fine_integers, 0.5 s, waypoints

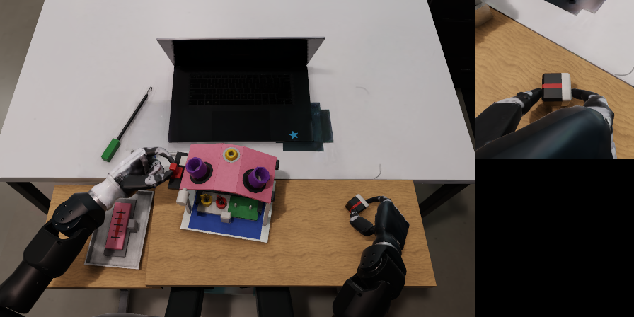R 480 -268 33, 54 44 -71, 64 -77 1, 34, tips 10 90 163, 11 146 178, -5 101 117, -19 108 113, -38 117 110. L 473 144 177, -7 -96 27, 100 -7 0, 13, tips 11 107 157, 12 148 160, 26 112 111, 34 109 111, 57 108 108. Camera 133 -19 880, 47 4 -88, 9 -100 0
48045,-26763,3252,-25345,-9187,-10383,3427,1042,9013,16310,1080,14591,17794,-488,10064,11741,-1941,10846,11326,-3831,11720,11044,47253,14449,17686,10528,9728,-13828,1316,1103,10652,15701,1151,14809,15992,2578,11214,11086,3421,10895,11086,5738,10795,10764

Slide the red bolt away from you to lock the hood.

48050,-26737,3255,-25343,-9162,-10398,0,1042,9004,16314,1075,14549,17789,-488,10064,11741,-1938,10847,11320,-3831,11720,11044,48769,14148,17664,10595,9794,-13797,0,1104,10666,15697,1152,14778,15984,2578,11214,11086,3421,10895,11086,5738,10795,10764
